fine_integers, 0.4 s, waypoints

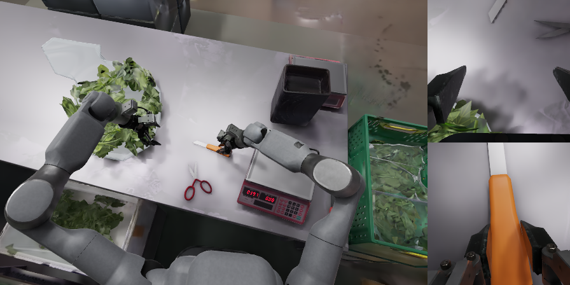R 579 70 20, 13 49 -86, 97 -24 0, 33. L 539 328 182, 14 -48 -86, -96 -27 -1, 88. Camera 103 37 1076, 43 5 -90, 12 -99 0
57946,7024,2032,-21680,-16986,-5982,3264,53858,32796,18150,21991,-16751,6008,8766

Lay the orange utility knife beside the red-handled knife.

57836,6931,3816,-21683,-16976,-5910,0,53851,32749,18214,21999,-16738,6042,8782
